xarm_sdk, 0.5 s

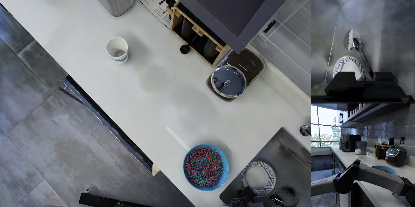R 294 -583 32, 15 -60 -78, -80 39 -45, 12. Camera 386 -134 1178, 19 4 -98, 19 -98 0
arm.set_servo_cartesian([293.9, -583.3, 31.6, -150.1, -25.2, -129.9])
arm.set_gripper_position(141)

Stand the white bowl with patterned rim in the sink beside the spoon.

arm.set_servo_cartesian([305.7, -580.2, 32.5, -149.0, -23.6, -129.2])
arm.set_gripper_position(0)
